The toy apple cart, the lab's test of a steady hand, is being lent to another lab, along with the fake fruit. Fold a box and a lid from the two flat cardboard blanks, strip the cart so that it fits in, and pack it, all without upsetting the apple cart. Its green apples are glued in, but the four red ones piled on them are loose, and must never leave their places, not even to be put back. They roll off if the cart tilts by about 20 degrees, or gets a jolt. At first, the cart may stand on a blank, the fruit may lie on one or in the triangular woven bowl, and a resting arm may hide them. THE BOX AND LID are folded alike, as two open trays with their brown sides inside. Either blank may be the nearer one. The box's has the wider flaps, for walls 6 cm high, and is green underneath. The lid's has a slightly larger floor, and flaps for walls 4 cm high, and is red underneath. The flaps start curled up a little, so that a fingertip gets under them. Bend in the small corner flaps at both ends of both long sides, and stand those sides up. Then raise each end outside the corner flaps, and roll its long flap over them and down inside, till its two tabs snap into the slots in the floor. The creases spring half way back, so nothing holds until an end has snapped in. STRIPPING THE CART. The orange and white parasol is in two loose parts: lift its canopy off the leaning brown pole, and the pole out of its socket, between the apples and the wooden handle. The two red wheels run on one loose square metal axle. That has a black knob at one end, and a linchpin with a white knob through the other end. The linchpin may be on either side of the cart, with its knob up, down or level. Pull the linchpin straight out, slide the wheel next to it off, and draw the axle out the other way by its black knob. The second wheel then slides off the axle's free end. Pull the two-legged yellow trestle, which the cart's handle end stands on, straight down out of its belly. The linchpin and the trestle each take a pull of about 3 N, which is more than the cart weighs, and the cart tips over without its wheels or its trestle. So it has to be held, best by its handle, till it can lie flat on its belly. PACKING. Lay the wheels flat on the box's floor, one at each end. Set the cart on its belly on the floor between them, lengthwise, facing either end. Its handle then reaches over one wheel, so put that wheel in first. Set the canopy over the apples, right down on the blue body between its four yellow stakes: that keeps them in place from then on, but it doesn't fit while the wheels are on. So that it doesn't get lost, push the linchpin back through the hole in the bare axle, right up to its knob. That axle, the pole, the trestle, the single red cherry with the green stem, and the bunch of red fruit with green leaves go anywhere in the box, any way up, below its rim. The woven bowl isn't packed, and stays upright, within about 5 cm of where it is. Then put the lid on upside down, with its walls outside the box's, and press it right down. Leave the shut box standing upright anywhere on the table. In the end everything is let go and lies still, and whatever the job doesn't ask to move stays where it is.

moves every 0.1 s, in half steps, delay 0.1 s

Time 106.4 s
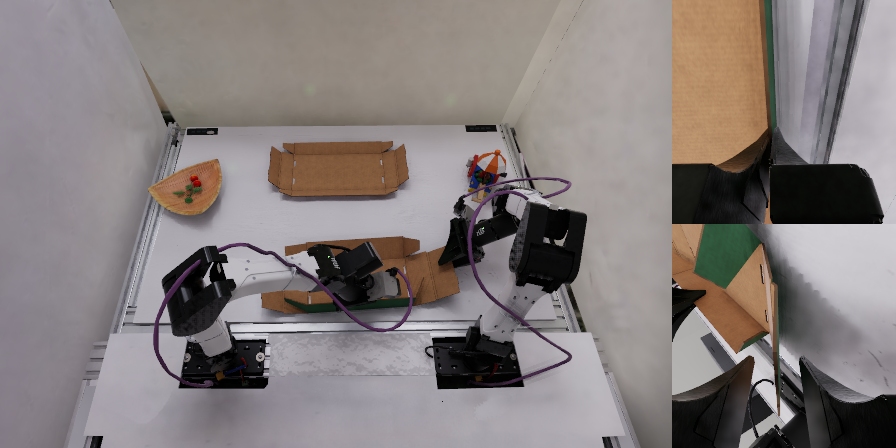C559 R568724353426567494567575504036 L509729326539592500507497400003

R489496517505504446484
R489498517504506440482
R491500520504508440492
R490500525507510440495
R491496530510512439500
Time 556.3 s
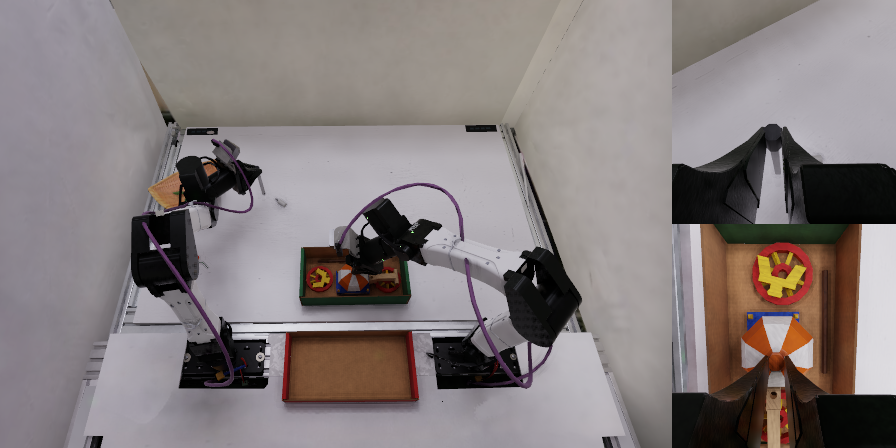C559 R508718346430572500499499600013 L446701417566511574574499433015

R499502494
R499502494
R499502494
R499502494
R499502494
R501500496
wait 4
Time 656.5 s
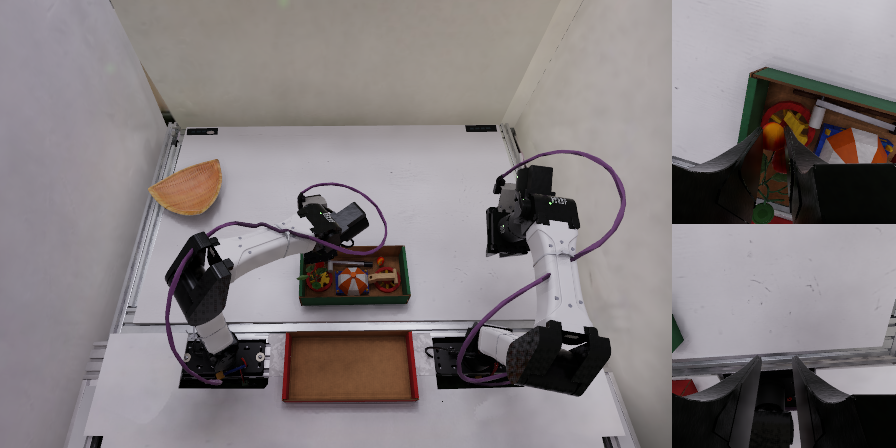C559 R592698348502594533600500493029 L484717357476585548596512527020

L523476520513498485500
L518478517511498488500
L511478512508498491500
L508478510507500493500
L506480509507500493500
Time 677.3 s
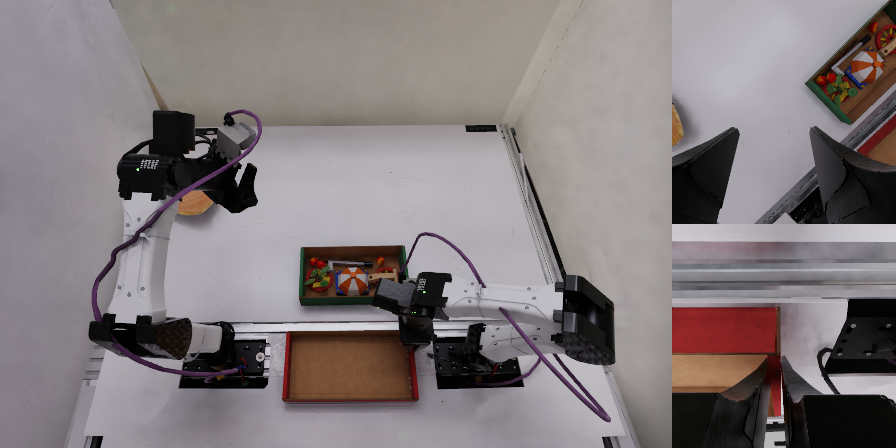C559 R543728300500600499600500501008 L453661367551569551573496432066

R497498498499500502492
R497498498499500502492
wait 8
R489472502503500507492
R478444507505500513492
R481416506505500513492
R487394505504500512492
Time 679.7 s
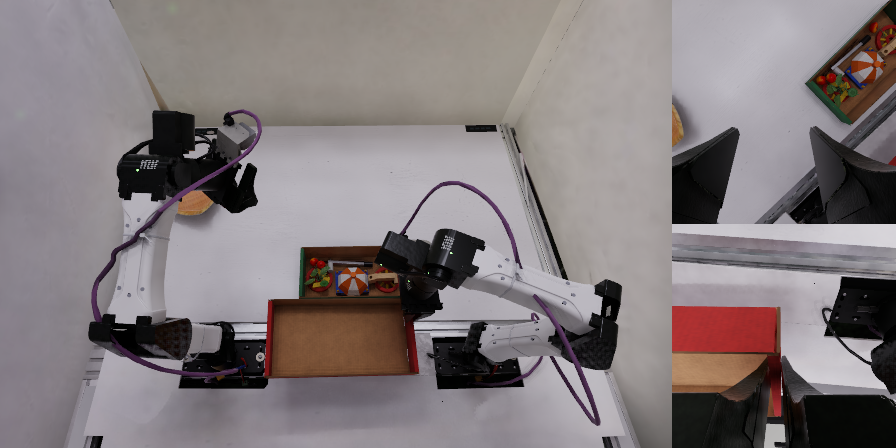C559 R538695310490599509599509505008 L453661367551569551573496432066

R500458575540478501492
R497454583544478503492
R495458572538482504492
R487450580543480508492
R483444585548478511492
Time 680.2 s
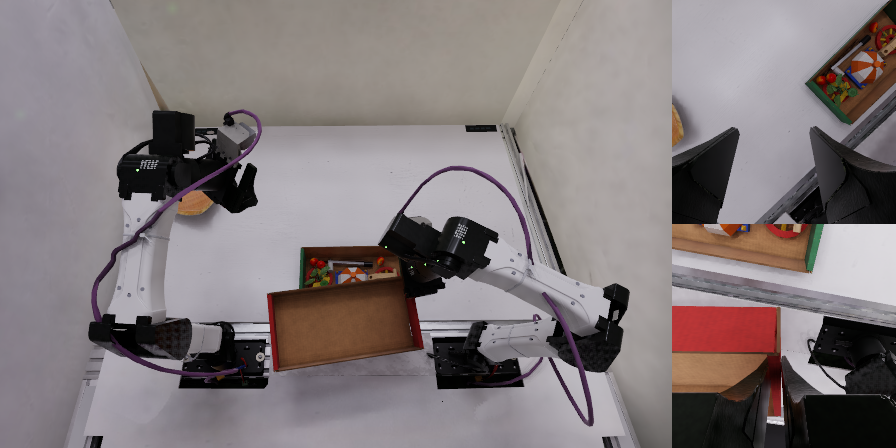C559 R538689321487595527598508519008 L453661367551569551573496432066

R484450574541482511492
R479442585547480513492
R474436589553478514492
R477440576546482514492
R473444583549482514492
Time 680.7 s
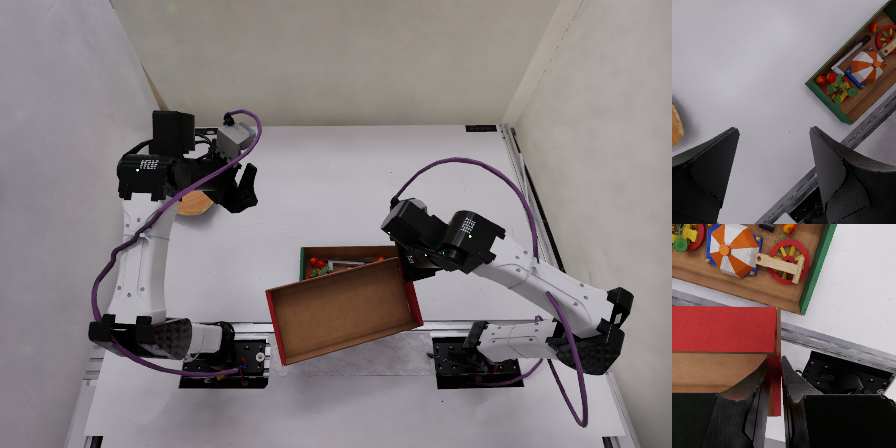C559 R536685333480588543595506531008 L453661367551569551573496432066

R469452588549480509492
R460450601555476511492
R456448608560474512492
R465458583548482511492
R455456581547478513492
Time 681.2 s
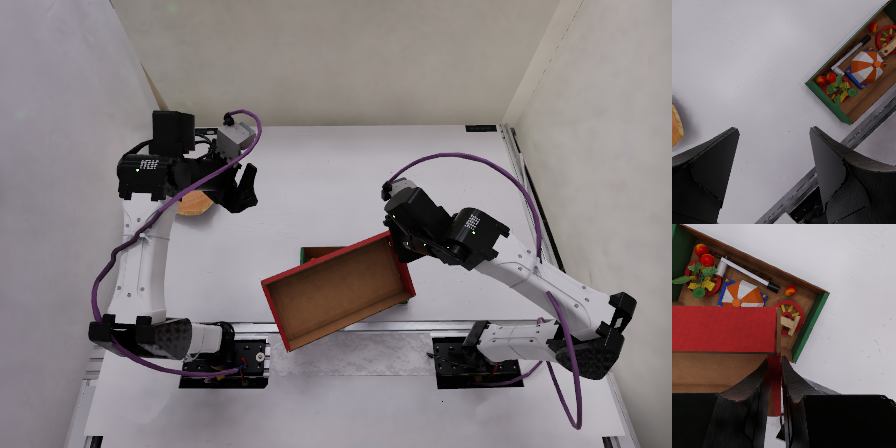C559 R531681346471576558590501544008 L453661367551569551573496431066

R445452581548474515492
R452458567540480515492
R448458573543478515492
R440460580546476514492
R449464572540480513492
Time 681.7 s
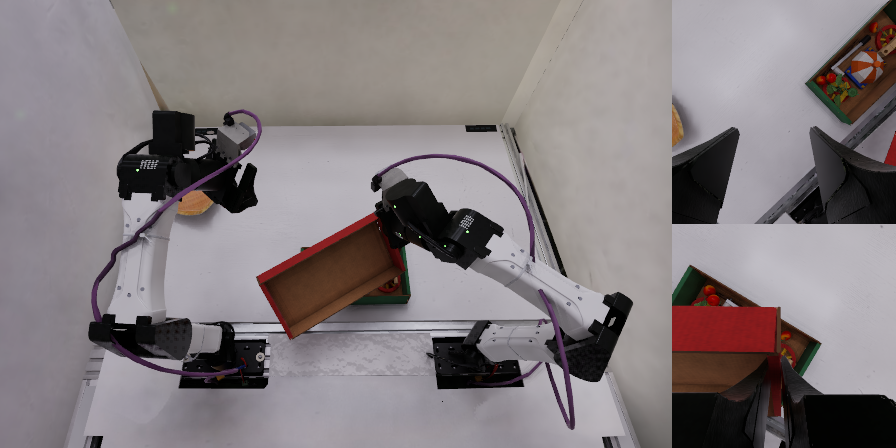C559 R525678357460563567584495554008 L453661367551569551573496431066

R446460579544480513492
R441450583549476514492
R449452567543480515492
R447448575546478517492
R443444577551476518492
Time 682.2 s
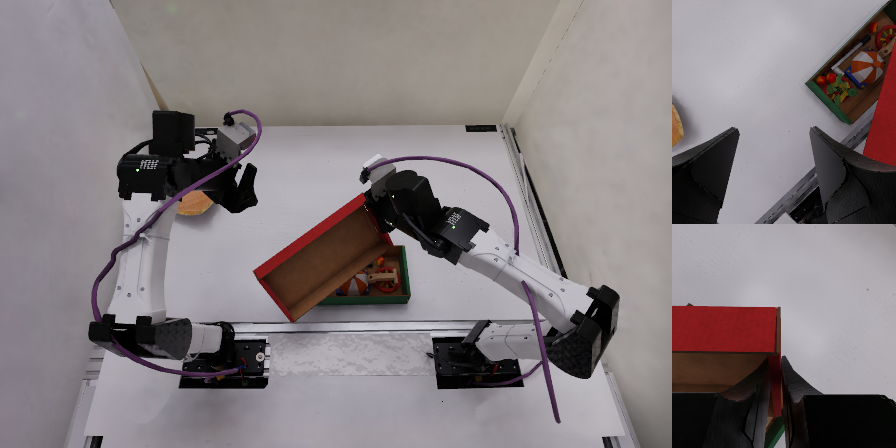C559 R518677368451550572578487562008 L453661367551569551573496431066

R438440591557472519492
R435436596560472519492
R432430596564470519492
R431422591566468521492
R435410582567470522492 L527490514504498498500
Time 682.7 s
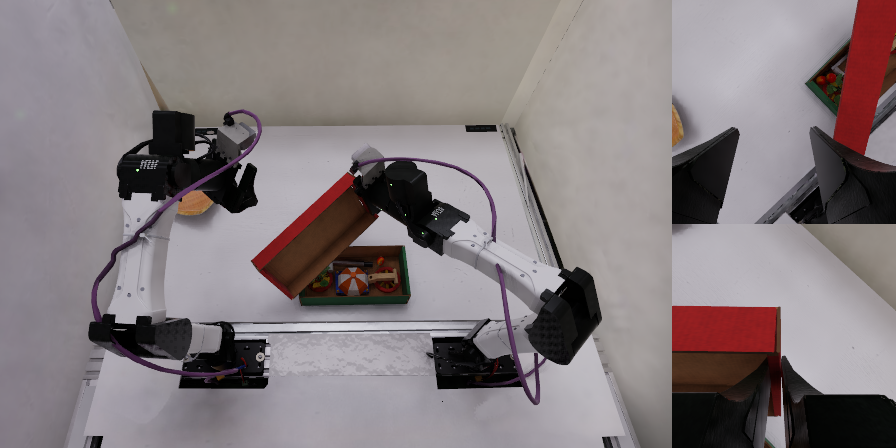C559 R509676385439530573569476568008 L453661367551569551573496431066

R442398574565472522492 L551480528508496498500
R451396558560476522492 L561474534510494500500
R456398555550482519492 L565478544508490498500
R458398551541486518492 L562488552506486499500
R465398544535490516492 L551498549501484498500
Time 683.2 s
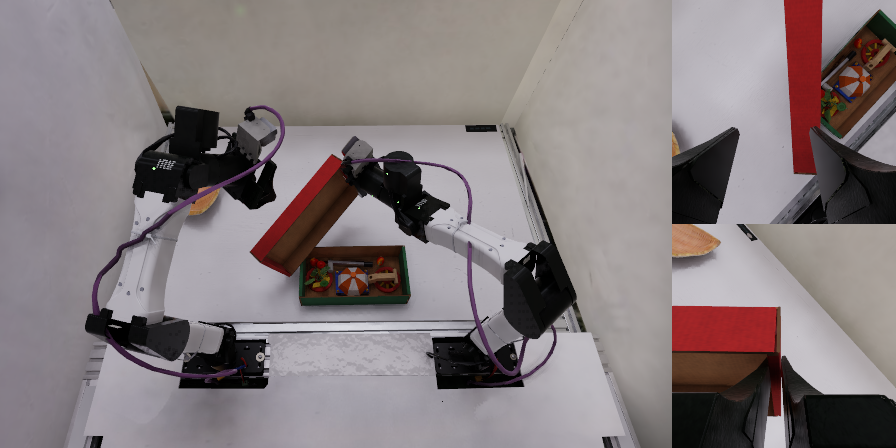C559 R501673397429513569562465570008 L466657370555566552570498428066

R475408534529494515492 L548500547500486500500
R484422523523496513492 L541496543501486498500
R488432521519498511492 L536492539503486499500
R489436519518498510492 L531494536503486499500
R492440519518500510492 L527496531502488501500
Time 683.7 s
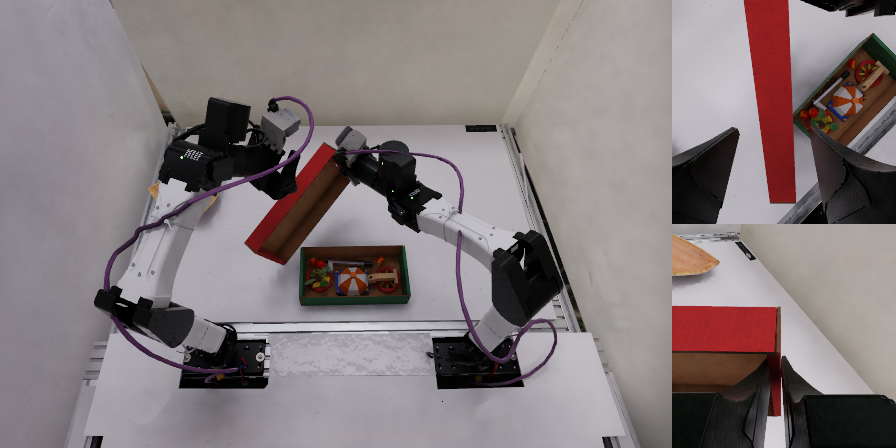C559 R498669401427509568561463570008 L476658374555566552571497429066

R495442514518500510492 L515498527502488501500
R497444512516500508492 L505498525502490501500
R498444511515500510492 L498500521503490502500
R498442511515500510492 L496498519503492502500
R498444511515500510492 L498500518503492502500
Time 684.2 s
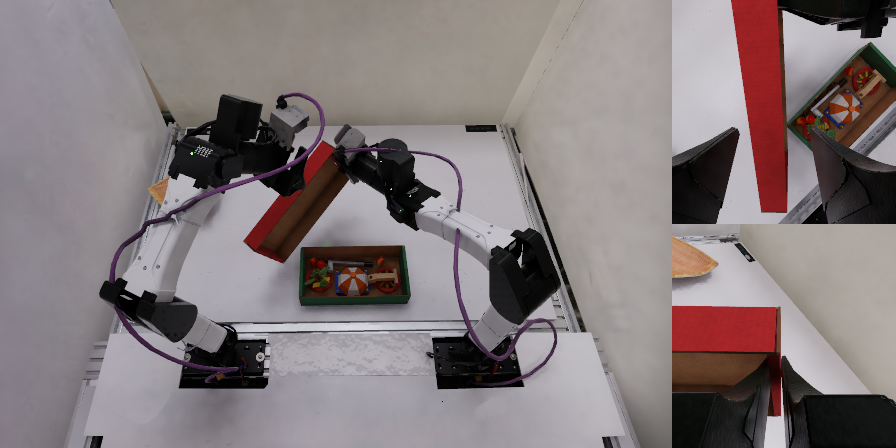C559 R498669401427509568561463570008 L478657375554566553572497431066

R497450508513500509492 L497506515501494503500
R497458508513502509492 L497510512498494503500
R497464508510502510492 L494516508496496502500
R498468506509502508492 L494520508495498504500
R497474505506502509492 L494526505492498504500
R497476505506502509492 L496526502492500504500
R497476505506502509492 L496526502492500504500
R497476505507502507492 L496526502492500504500
R497476505507502507492 L496524502492498504500
R498476503507502507492 L496524502492498504500
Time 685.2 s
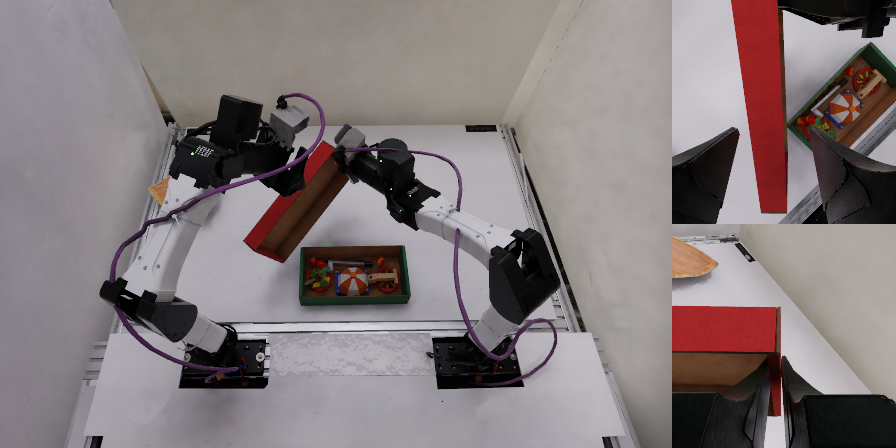C559 R498669401427509568561463570008 L478658375554566552572496430066

R498476503507502507492 L495522504494498505500
R497476505507502507492 L495522504494498505500
R497476505507502507492 L495522504494498505500
R498476503507502507492 L495522504492498504500
R498476503507502507492 L495522504492498504500
R498476503507502507492 L495522504494498505500
R498476503507502507492 L495520504495498504500
R498476503507502507492 L495518504495498504500
R498476503507502507492 L495518504495498504500
R498476503507502507492 L495514504
R496480502505502506492 L495514504
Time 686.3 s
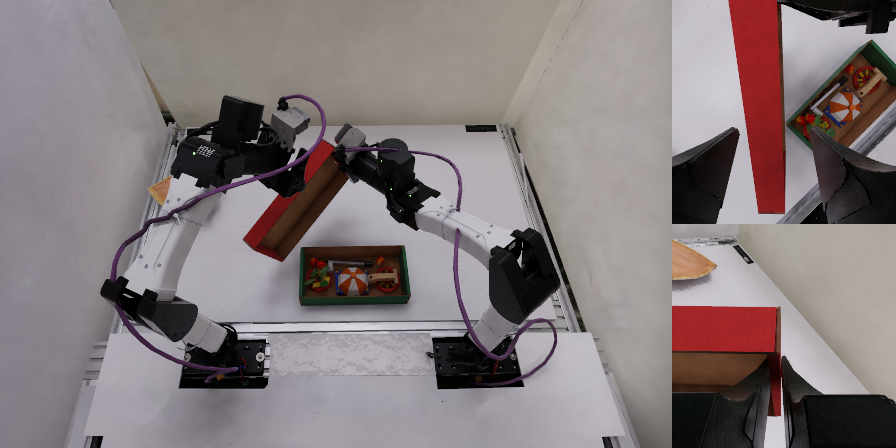C559 R498668402427507568562463570008 L478659375554567552572496430066

R497488501 L495514504
R497492501 L495514504
R496494499 L495514504
R497496498 L496512502
R497496498 L496508502
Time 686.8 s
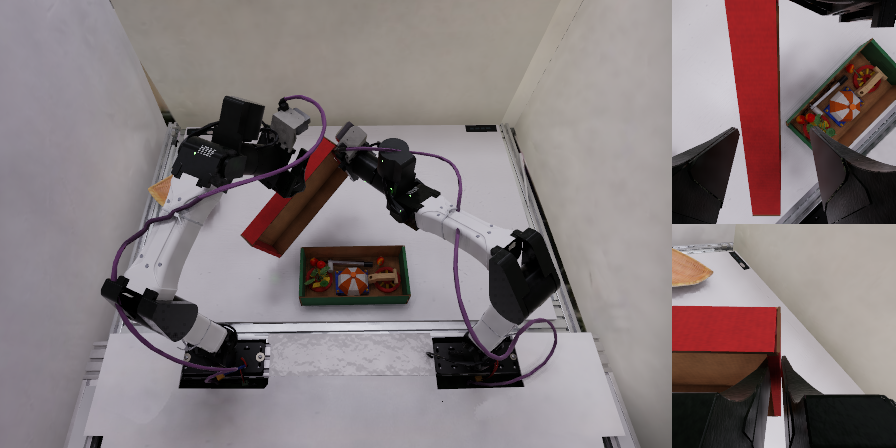C559 R498667402428505569563463568008 L478660375553568551572496430066

R497496498 L496504502
R495496497 L496502502
R495496497 L496500502
R497496498 L496500502
R495496497 L496500502
R495496497 L496500502
R495496497 L496500502
R497496498 L496500502
R497496498 L496500502
R497496498 L496500502
R497496498 L496500502
R497496498 L496500502
R497498498 L496500502
R495498497 L496500502
R497498498
hold
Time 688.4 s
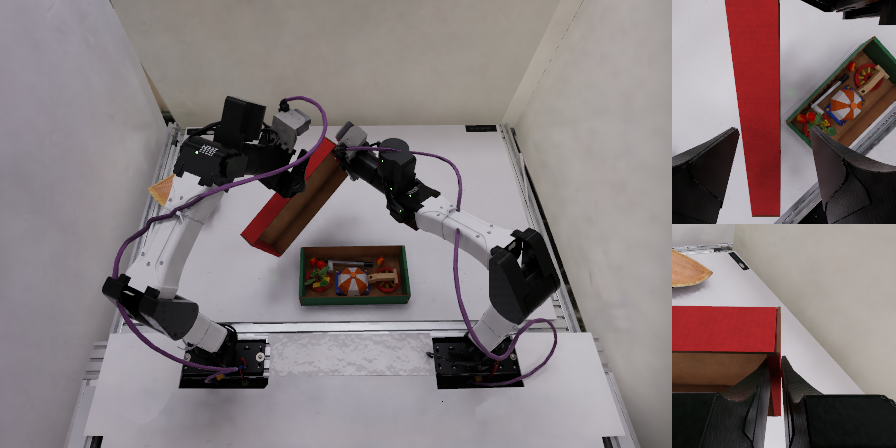C559 R498667402428504569563463568008 L478661376552568551572496431066

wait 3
R500498500 L500502510503502499500
L500506522506502499500
L498516528506502499500
L501522530507502497500
L506514523507504497500
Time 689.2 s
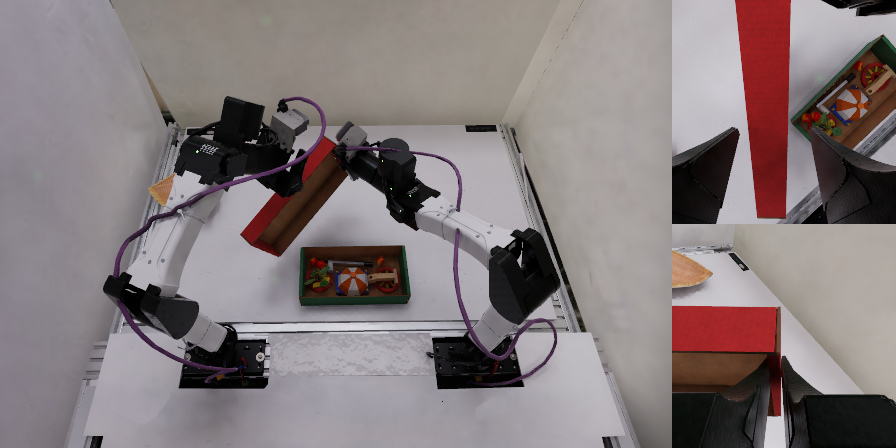C559 R498666402428504569563463568008 L476664378551570551573497432066

L513508521508504496494
L515502517509506494494
L513506516507506493495
L514506512506504495500
R500500500 L515498510509504494500
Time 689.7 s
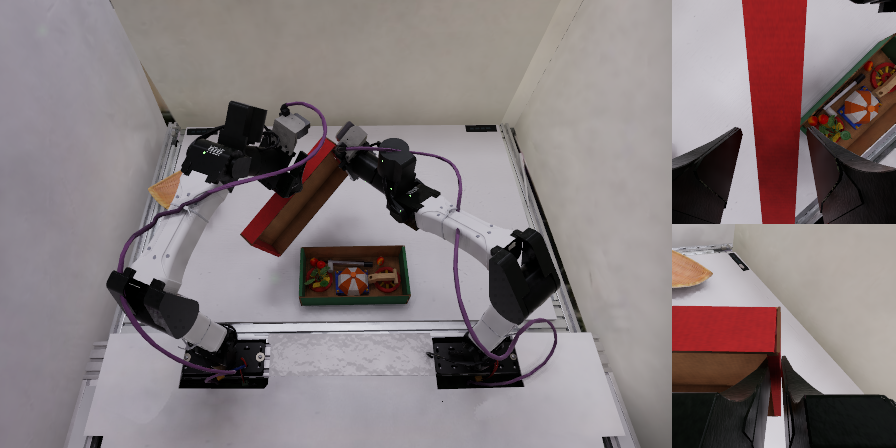C559 R498666402428504569563463568008 L476668380550570551573498432060

L514492507509504494500
L514488505509504494500
L513484502509504494500
L512484501508504496500
L509490497503504495500
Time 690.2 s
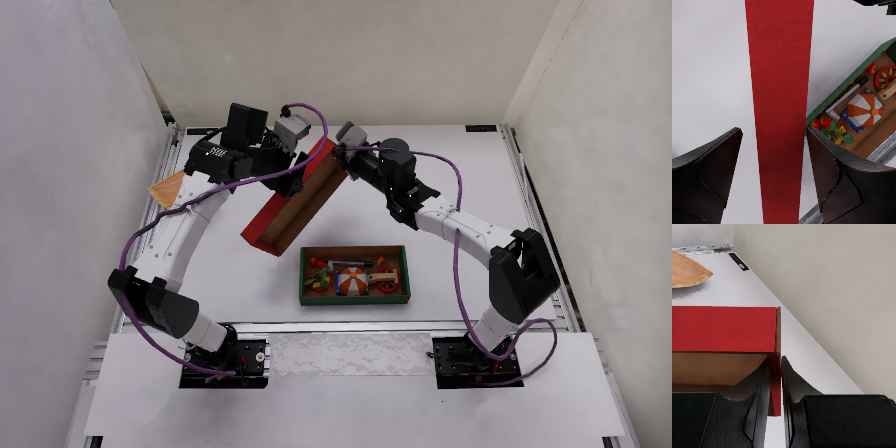C559 R498666402428504569563463568008 L476669382550569552573498432060

L509496494501506496500
L510498492
L510498492
L510496492
L510494492
L509492494501504496500
L509492494501504496500
L509492494501504496500
L509492494501504496500
L509492494501504496500
L509492494501504496500
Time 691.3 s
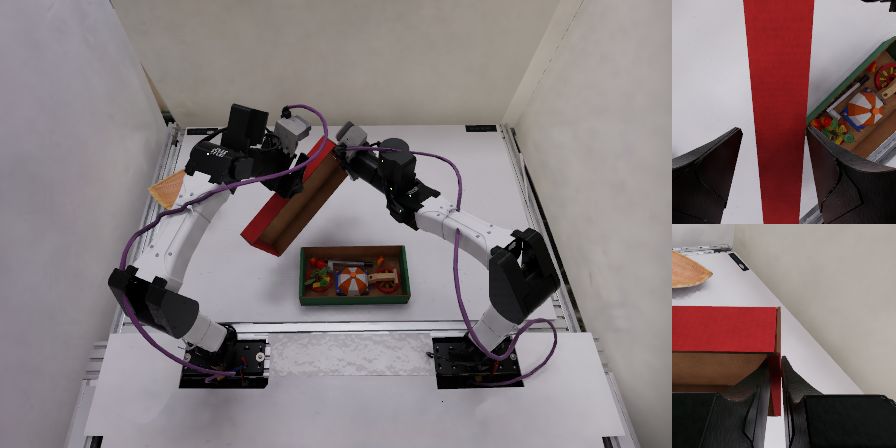C559 R498666402428504569563463568008 L476670381550570551573498431060

L509492494
L508492496
L505492496
L504492498
L504494498
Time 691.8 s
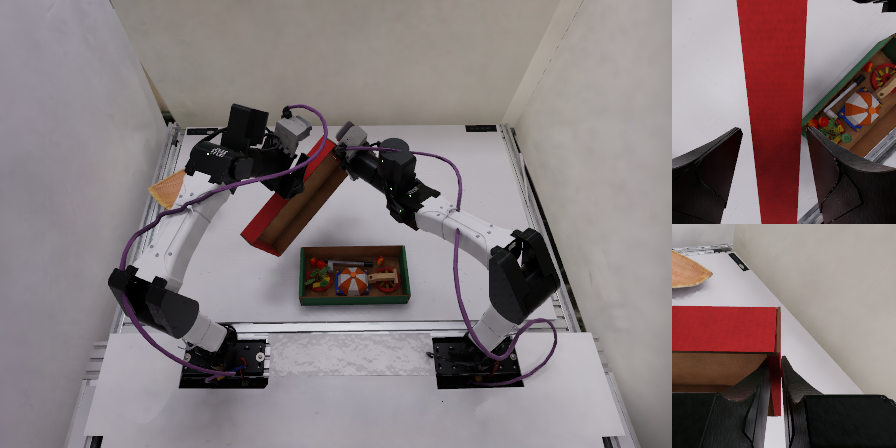C559 R498666402428504569563463568008 L477669381552569550572497430060

L504492498
L504492498
L504494498
L504492498
L504492498
L504494498
L504492498
L504492498
L504494498
L504494498
L504494498
L504494498
L504494498
L502494497
L501494498
L500494500
L501494498
L501494498
L501494498
L500494500
L501494498
L501494498
L501494498
L500492500
L500494500
L501494498
L501494498
L501494498
L501494498
L501494498
L500494500
L500494500
L500494500
L501494498
L500494500
L500494500
L500494500
L501494498
L501494498
L501494498
L500494500
L500494500
L500494500
L500494500
L500494500
L500494500
L500494500
L500494500
L500494500
L500494500
L500494500
L500494500
L500494500
L500496500
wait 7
L501492503503500499494
R498500499 L502486501506500502494
R498498499 L502480504508498503495
R500498500 L502488501503500502500
R502500501 L497500501
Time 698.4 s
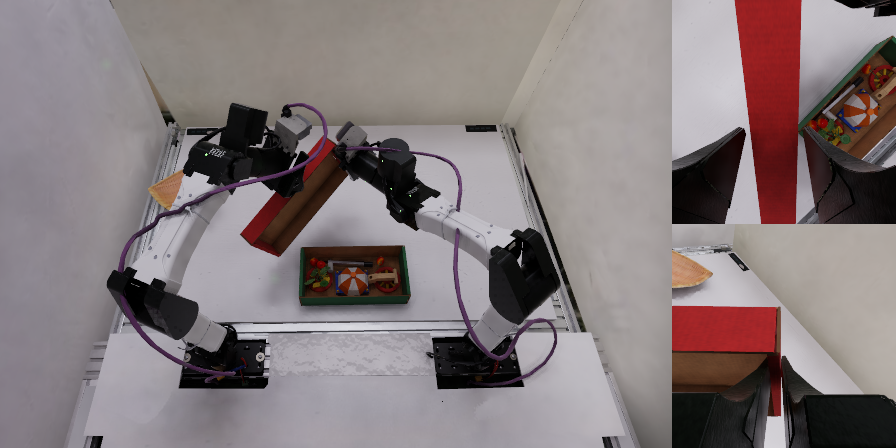C559 R498666402428504569563463568008 L478667381553567552571498429054

L493510500
L494514498
L494514498
L493516500
L494516501495498504500
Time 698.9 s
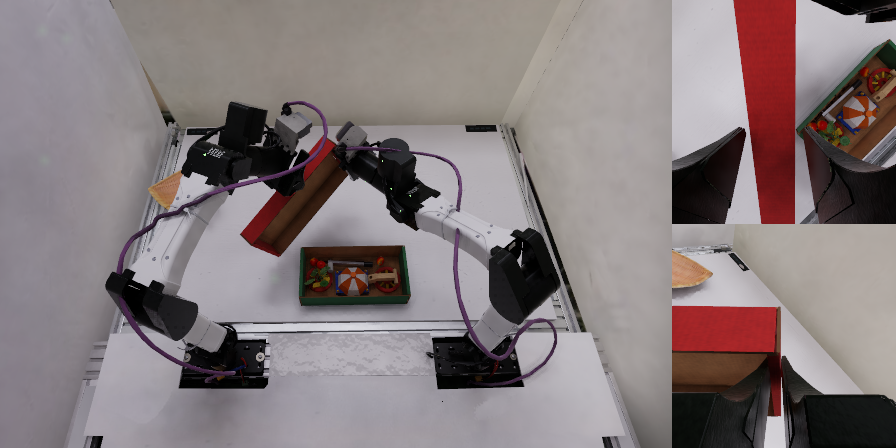C559 R498666402428504569563463568008 L478666380553567552571499429054

L494518501495498504500
L496518499495498504500
L496518499495498504500
L496518499495498504500
L496518499495498504500
L496518499495498504500
L496518499495498504500
L496518499495498504500
L496516499
L497510501
L497506501
L499506502
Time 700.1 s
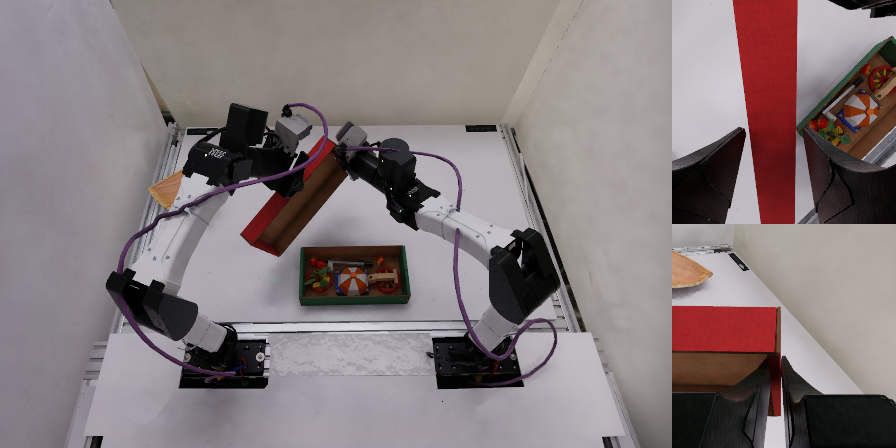C559 R498666402428504569563463568008 L477668380552568552571498430054

L499506502
L499504502
L499504502
L500504500
L500504500
L502504501
L499504502
L499504502
L499504502
L502504501
L501506503
L498508503
L498508503
L501508503
L501504503
L499502504
L499504504
L499504504
L501502503
L499502504
L499502504
L499502504
L501502503
L501502503
L501502503
L499502504
L499502504
L501502503
L501502503
L499502504
L501502503
L501502503
L501504503
L499502504
L501502503
L501504503
L499504504
L501502503
L501502503
L501502503
L501502503
L501502503
L499502504
L501504503
L501502503
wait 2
L501502503498500499492
L501504503500500500492
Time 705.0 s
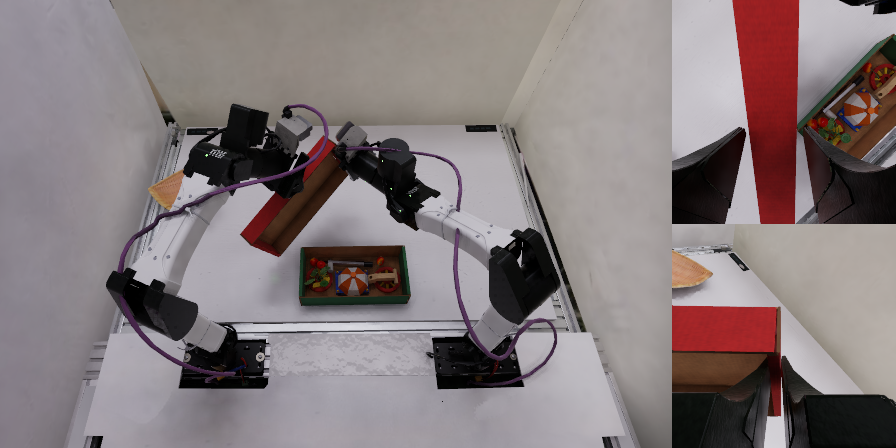C559 R498666402428504569563463568008 L477668380552569551571498430052

L501502503500500500494
hold
L501502503500500500491
L501502503500500500491
L501502503500500500482
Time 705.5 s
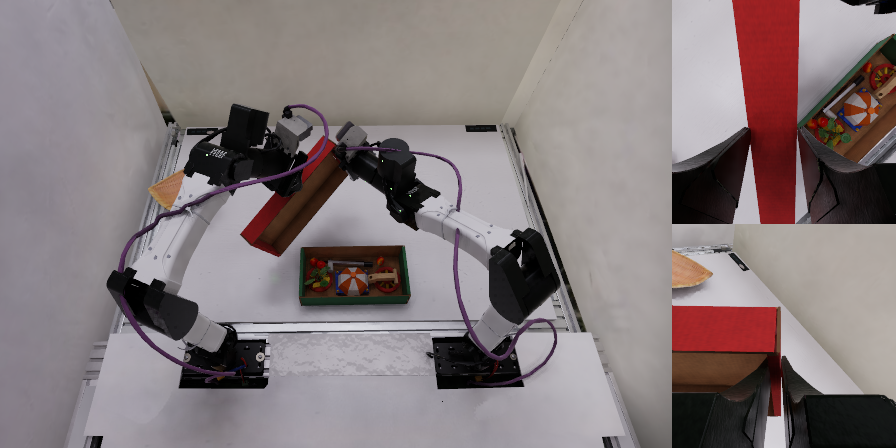C559 R498666402428504569563463568008 L477669380552569551571498430043

L501502503500500500482
L501502503500500500491
L501502503500500500491
L501502503500500500491
hold
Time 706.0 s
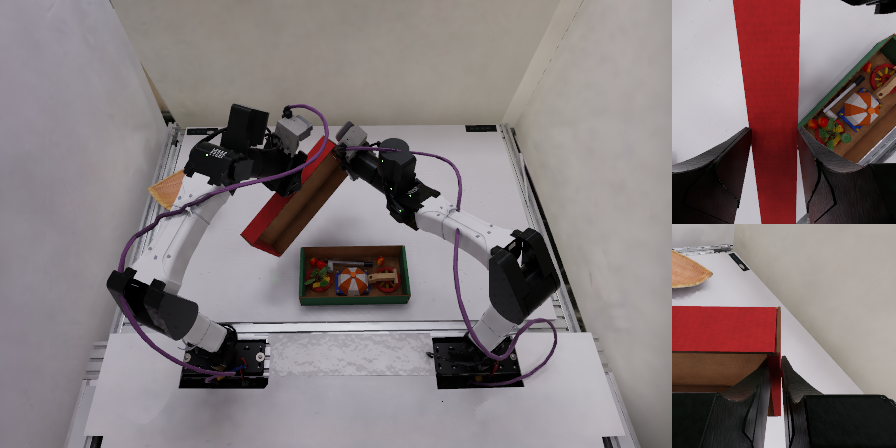C559 R498667403428504569564463568008 L477669380552569551571498430042

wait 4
L499498502
L496496502503498502490
R500500500500500500520 L496496502
R500500500500500500520 L496494502
R500500500500500500518 L496496502
L497492501
L498490499
L498490499
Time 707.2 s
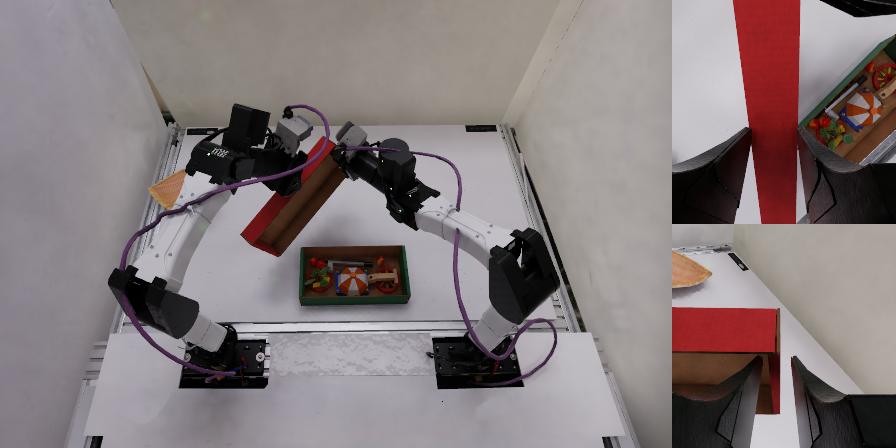C559 R498667402428504569563463568027 L477669381551569551572499431042

L499490497
R517482482503498502500 L499490497
R535464463507496504500 L499490497
R535464463507496504500 L499490497
R551458450509490504500 L501492496
R557464452508488503500 L501494496501502498490
R563490451504486498500 L503494495
R549494463502490497500 L503492495
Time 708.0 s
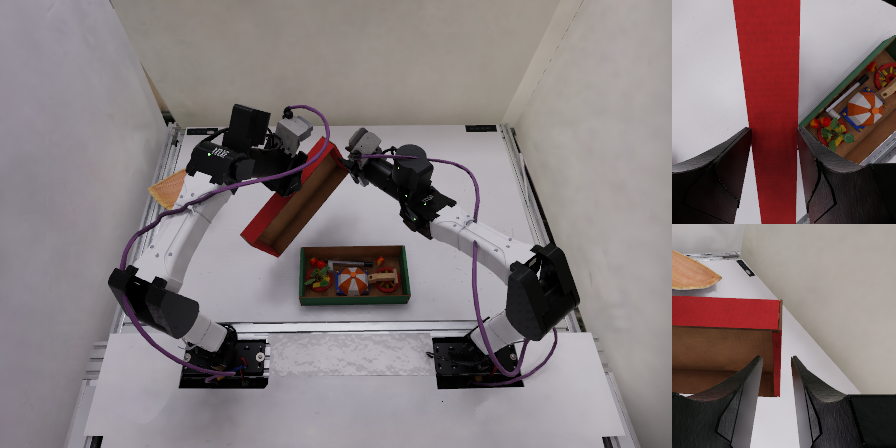C559 R505662394424501565561463570027 L477670381550570551572499431042

R537498467503486495500 L503492495
R530506470502484494500 L503492495
R532514471500484493500 L503492495
R529510476500488493500 L503492495
R520506482502492494500 L503492495
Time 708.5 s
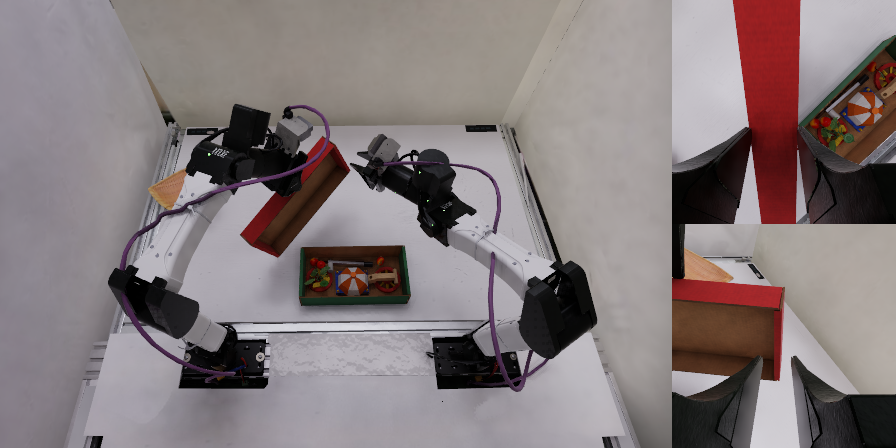C559 R510661389419499559555462575027 L477670381550570551572499431042

R513506487502494494500 L503492495
R513512492499498494500 L503492495
R514514497499500494500 L503492495
R513518502497502493500 L503492495
R512520503495504494500 L503492495
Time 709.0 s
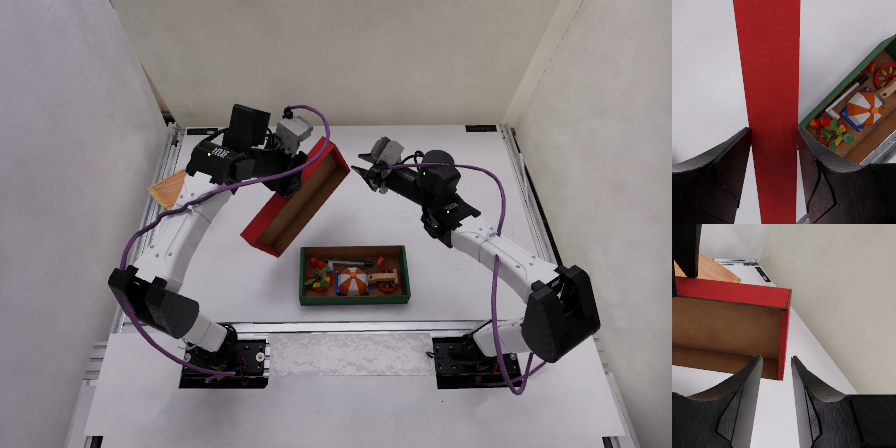C559 R510661388417499556552462576027 L477670381550570551572499431042

R512524508495504494500 L502492497
R510530510492506494500 L499492497
R508536510490506493500 L498494499
R508536510490506493500 L498494499
R508536510490506493500 L499494497
R508536510490506493500 L499494497
R508534510490504493500 L498494499
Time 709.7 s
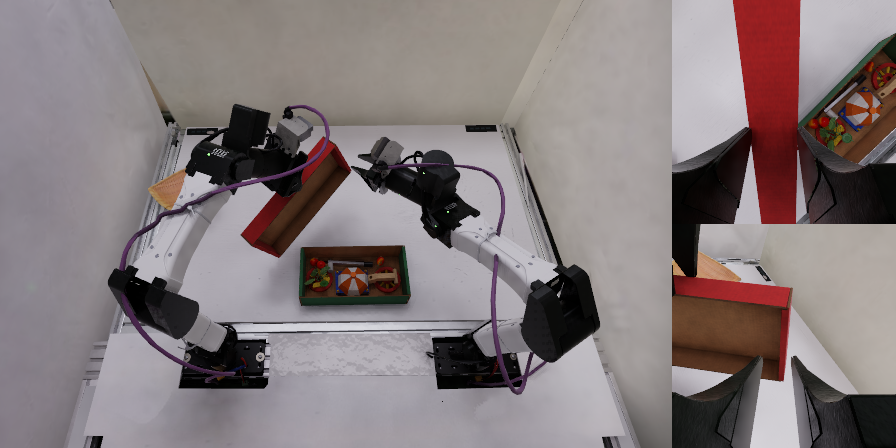C559 R510661388417499556552462576027 L477670381551569551572498430042

R507532507490504493500 L498496499
R507532507490504493500 L498496499
R507530507492504494500 L500496500
R507530507492504494500 L498496499
R507530507492504494500 L498496499
R507530507492504494500 L498496499
R507530507492504494500 L500496500
R507528507492504494500 L498496499
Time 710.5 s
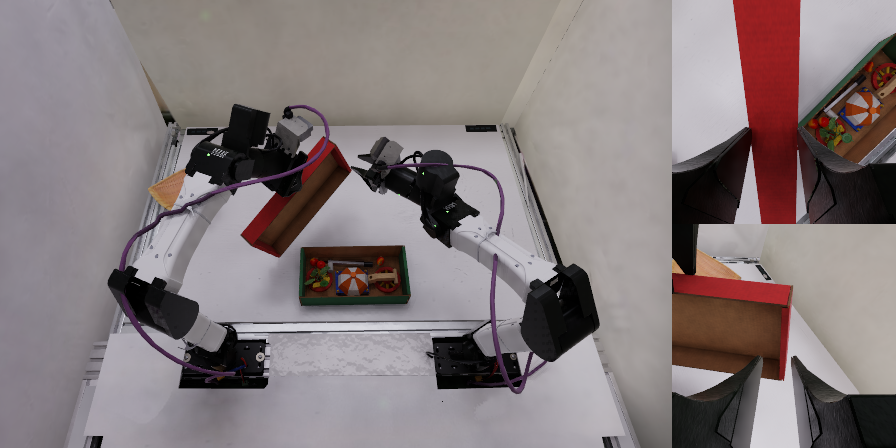C559 R510662388418500557552462576027 L477669381551569551572498430042

R508524506492504494500 L500496500
R507514504495504497500
R507508504
R507504504
R505504503
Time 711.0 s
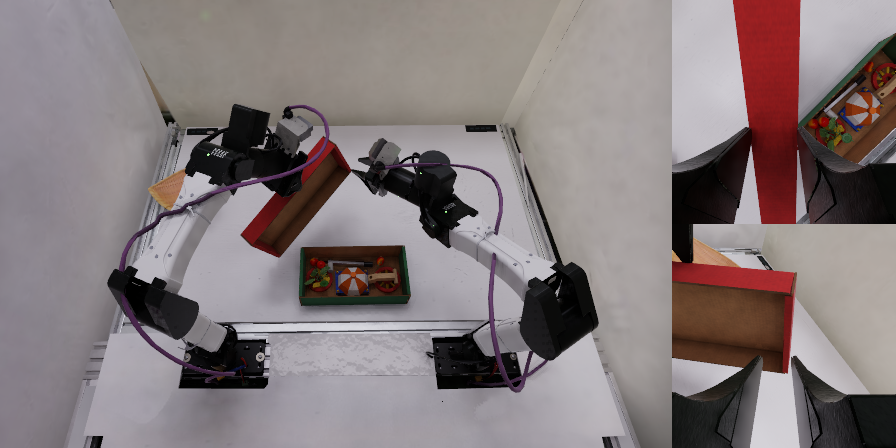C559 R510665389418503557552464577027 L477669381551569551572498430042

R505502503
R505502503
R505502503
R506502502
R505502503
R505502503
R505502503
R505502503
R503502502
R533482501486512500496
R560466500472520503500 L498500503503498502490
R589468500450532502492
R604454496439538504494
R601476494430542503491 L505488496513498506490
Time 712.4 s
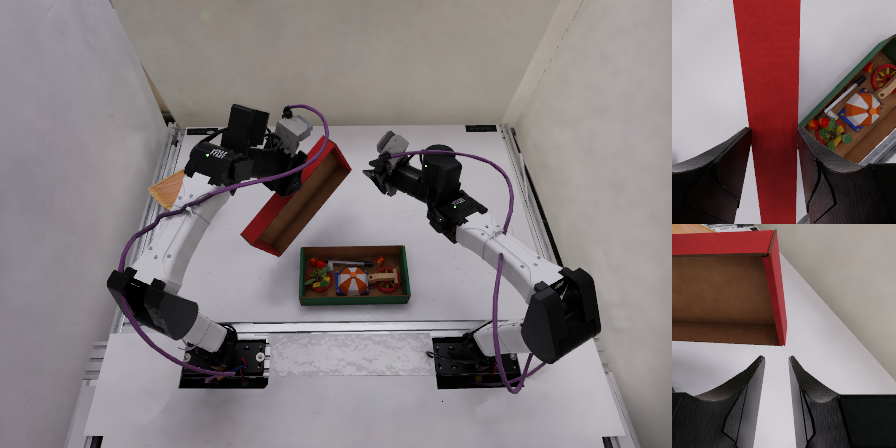C559 R521666391427517566562478575019 L477668381551568552572499430042

R595520492420542501494 L513476487522500507490
R590548489413544499492 L527480475531502514490
R589558486412546498495 L536488469537504520490
R591552484415550500494 L536500471539502524490
R592540478418552503500 L538506480540500527490
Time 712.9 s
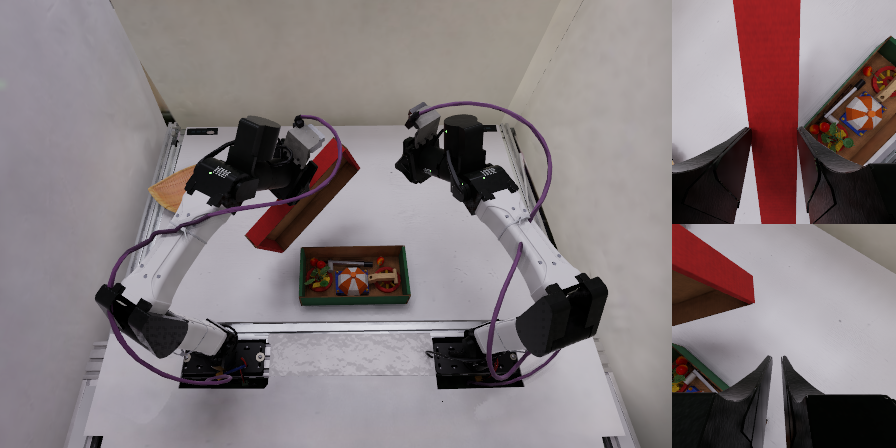C559 R538670392447550568582509557007 L484665372552562559566515426042

R593532476423556503492 L533510486541496528490
R591530477425558504500 L531510487543494529490
R590530474426564505500 L527510485545494530490
R590530471426568505500 L526508484546494529490
R587526472436562505500 L521510483547492530490
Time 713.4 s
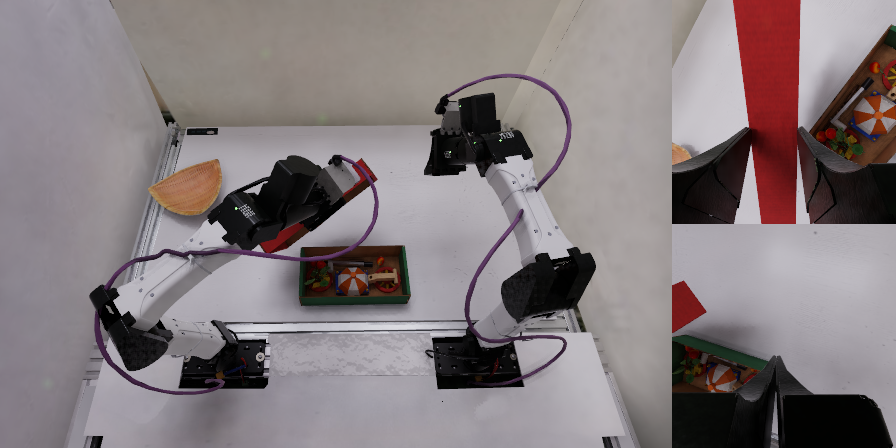C559 R556677392470578555595527514000 L495668364547556568556541428042

R584522472445556506500 L520512482549492528490
R566514470465534505500 L518514481549492528490
R551504472481516506500 L516514480547492527490
R525492478494504505500 L516520480549492528490
R506486485 L517528478547492530490
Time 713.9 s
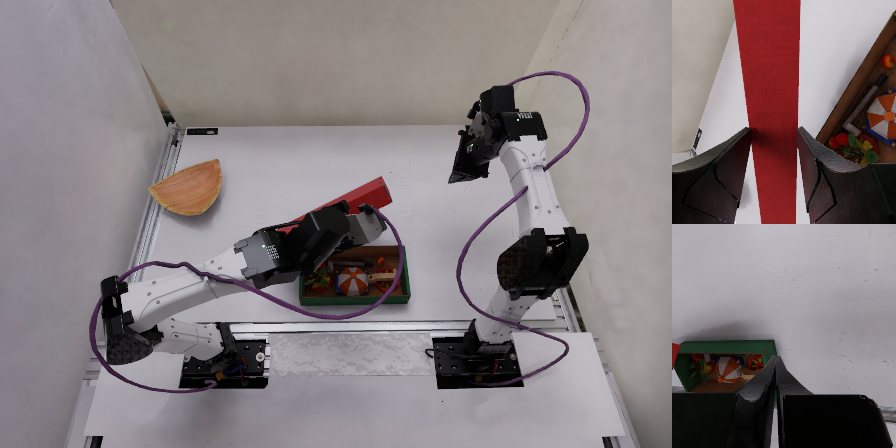C559 R571682390481589542595528483000 L502673355544545578542566438042

R495486487502494504500 L517534475548492533490
R490486486502492504500 L515532474548492533490
R491496484496496502500 L516534472548492533490
R492508480488498499500 L516536470548492533490
R492508480490498500500 L514534469548494533490
